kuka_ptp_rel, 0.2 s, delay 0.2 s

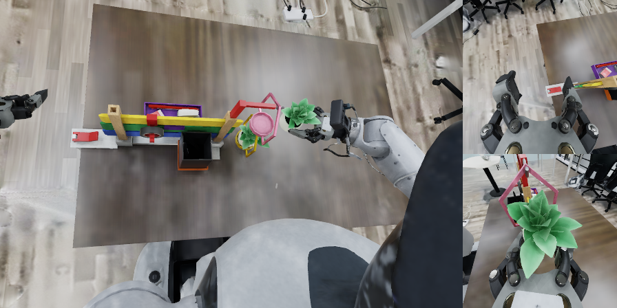R joints 121 22 -131 -99 -38 -49 -2, 404 -163 228, 25 93 -25, 96 -26 0, 61. L joints 148 -20 -146 -108 11 -10 -24, 435 489 269, 81 -16 -56, -19 -98 0, 86. Camera 141 208 875, 24 -26 -94, -6 -96 26

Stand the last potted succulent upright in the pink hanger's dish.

R: PTP_REL {A1 0.81, A2 2.28, A3 -0.97, A4 -1.71, A5 0.71, A6 2.87, A7 3.16}
R: GRIP(20.9)
L: GRIP(85.6)
